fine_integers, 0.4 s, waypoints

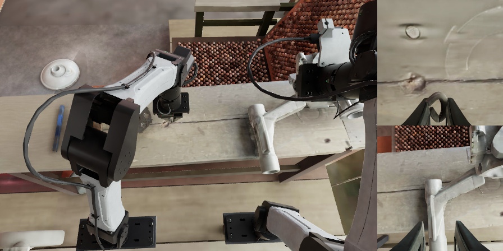R 271 -247 293, 52 0 -86, -1 -100 0, 28. L 326 44 44, -4 0 -100, 2 -100 0, 16. Camera -6 17 715, 41 -3 -91, -4 -100 2
27065,-24705,29337,30262,-135,8434,2768,32581,4391,4359,-31386,-247,569,1648

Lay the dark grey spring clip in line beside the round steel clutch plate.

27038,-24698,29327,30266,-135,8425,2838,32681,4803,2215,-31290,-350,579,1109
